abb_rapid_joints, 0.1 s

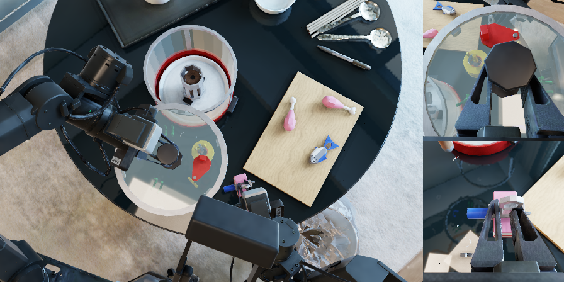R joints 58 103 -24 -72 -28 -12, 296 -35 136, 68 49 -54, 57 -82 -2, 9. L joints -23 81 -82 46 -42 69, 292 118 293, -8 -82 -57, -100 9 1, 26. Camera 239 19 960, 15 6 -99, 34 -94 0
T_ROB_R: MoveAbsJ [57.6,102.8,-23.5,-72.0,-27.9,-12.5], vmax, fine, tool0;
T_ROB_R: g_MoveTo 9.4;
T_ROB_L: MoveAbsJ [-23.2,81.1,-82.3,46.5,-42.3,69.3], vmax, fine, tool0;
T_ROB_L: g_MoveTo 25.7;

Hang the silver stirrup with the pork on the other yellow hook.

T_ROB_R: MoveAbsJ [59.2,100.3,-20.6,-74.5,-20.4,-17.2], vmax, fine, tool0;
T_ROB_R: g_MoveTo 4.1;
T_ROB_L: g_MoveTo 0.0;
